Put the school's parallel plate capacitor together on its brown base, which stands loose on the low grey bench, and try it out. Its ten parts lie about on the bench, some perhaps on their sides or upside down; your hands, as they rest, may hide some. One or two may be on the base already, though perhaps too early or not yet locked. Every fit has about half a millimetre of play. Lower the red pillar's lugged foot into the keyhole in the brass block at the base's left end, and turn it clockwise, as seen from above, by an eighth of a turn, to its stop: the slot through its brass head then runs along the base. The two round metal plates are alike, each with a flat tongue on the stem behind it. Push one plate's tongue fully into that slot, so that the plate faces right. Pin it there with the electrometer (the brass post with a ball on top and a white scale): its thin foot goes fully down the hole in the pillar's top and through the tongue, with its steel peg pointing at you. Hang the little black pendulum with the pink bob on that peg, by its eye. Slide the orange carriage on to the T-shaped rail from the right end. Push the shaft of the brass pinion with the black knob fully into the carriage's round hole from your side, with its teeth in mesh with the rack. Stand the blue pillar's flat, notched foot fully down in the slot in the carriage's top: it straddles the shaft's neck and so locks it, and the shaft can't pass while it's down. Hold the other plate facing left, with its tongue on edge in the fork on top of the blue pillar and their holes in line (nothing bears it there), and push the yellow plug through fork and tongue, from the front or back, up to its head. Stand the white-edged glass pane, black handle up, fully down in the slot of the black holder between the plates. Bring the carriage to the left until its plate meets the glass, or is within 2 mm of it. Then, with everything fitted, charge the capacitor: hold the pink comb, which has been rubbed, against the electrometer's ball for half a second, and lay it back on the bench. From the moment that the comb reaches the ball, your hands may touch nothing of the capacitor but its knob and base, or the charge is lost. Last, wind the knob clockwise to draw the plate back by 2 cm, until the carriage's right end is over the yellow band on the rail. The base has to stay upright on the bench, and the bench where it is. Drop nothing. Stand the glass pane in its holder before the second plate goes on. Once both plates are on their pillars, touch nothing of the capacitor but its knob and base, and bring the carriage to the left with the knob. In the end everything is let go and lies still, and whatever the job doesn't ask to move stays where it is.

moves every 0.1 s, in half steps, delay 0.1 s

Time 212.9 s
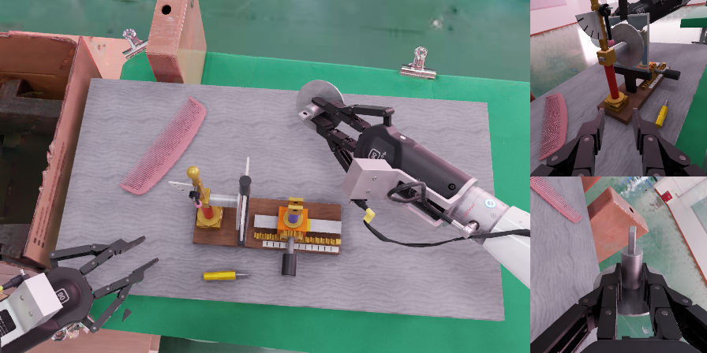C571 R519675337430524568526421555020e604626219 L460683286580529552549515414031e368608204

R492482485518478472490 L527522492489530523500
R492486485518478472490 L527520496491530523500
R496486487518478470490 L529518496491530523500
R494490485518478472490 L533518495491530523500
R496486487518478472490 L535518495491530523500
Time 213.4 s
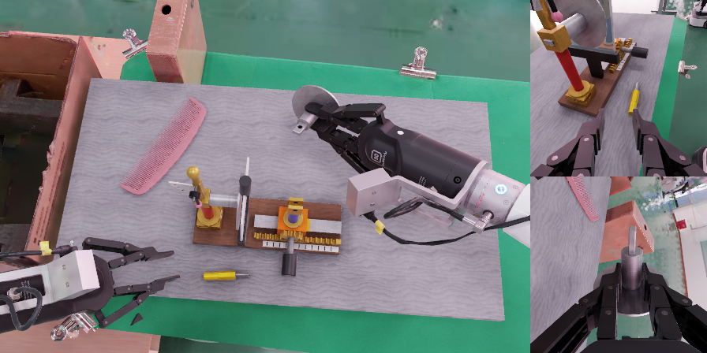C571 R516672333425533558494410543020e606617223 L468691282583551524524507403031e370605215

R496490485516478472490 L535518493489530523500
R494486487518478472490 L536518491489532521500
R494488485518478472490 L525508497496520512500
R490488484518476472490 L514500500501508504500
R490488484518474474490 L500502498
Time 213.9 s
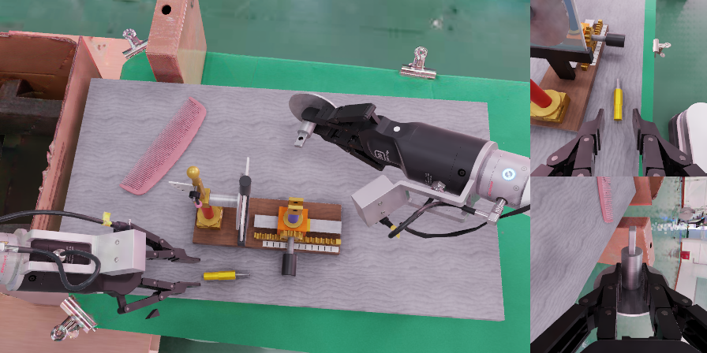C571 R515669329424544549464410525020e606608227 L475695279577564503503500400031e377604232

R492490485518476474490
R496490485518476474490
R492490485518474474490
R494490487516476474490
R494490487516476474490
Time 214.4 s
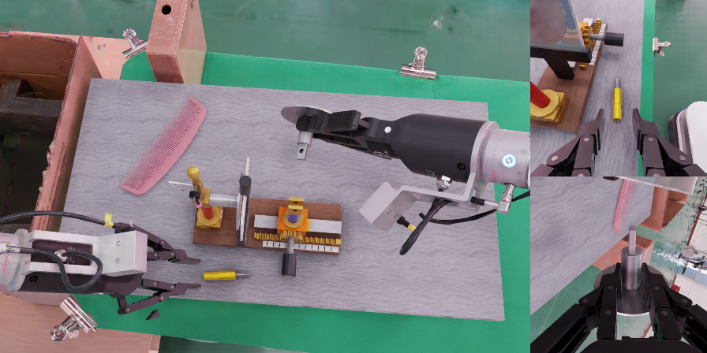C571 R514667325426554540441419501020e604599232 L475695279576565502503500400031e377604232

R492490485518474474490
R492492485515472476490
R492492485515472476490
R492492487515474476490
R492492485515472476490
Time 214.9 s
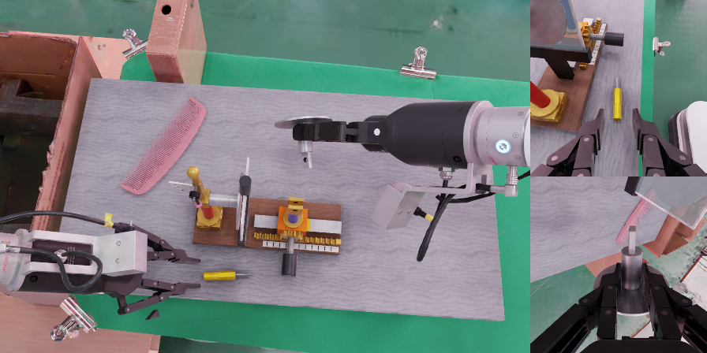C571 R512665322431565532427436474020e600591238 L475695279576565502503500400031e377604232

R492492485515472476490
R496494487514474476490
R494494485514472474490
R494494485514472476490
R494492487514472476490
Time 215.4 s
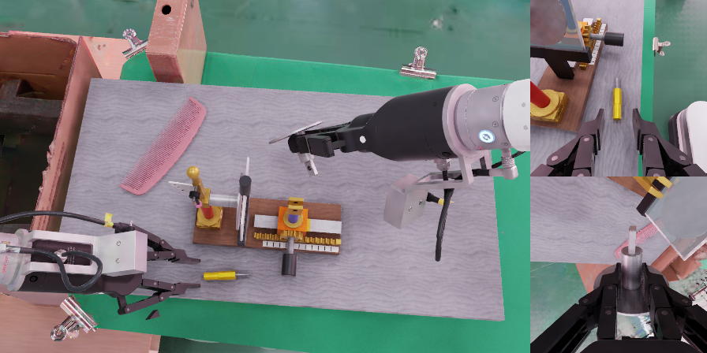C571 R511664317440576524425458449020e594582243 L475695279576565502503500400031e377604232

R497498492508484485490
R497496494508484487490
R499498490511476481490
R495494493508482487490
R497496494508484487490
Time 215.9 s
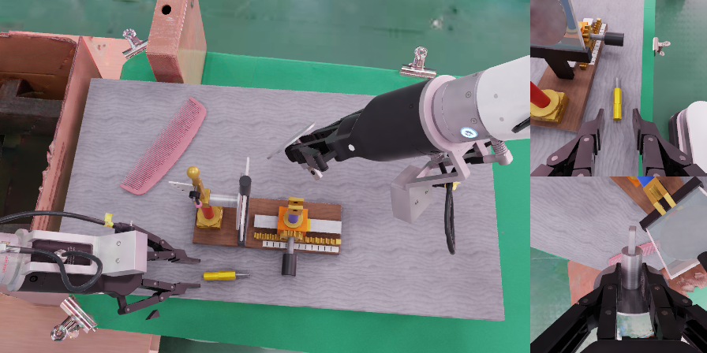C571 R510663314448583521432474432020e588576246 L475695279576565502503500400031e377604232

R499498490509476481490
R493496491508480485490
R498498498503494494490
hold
R499498504
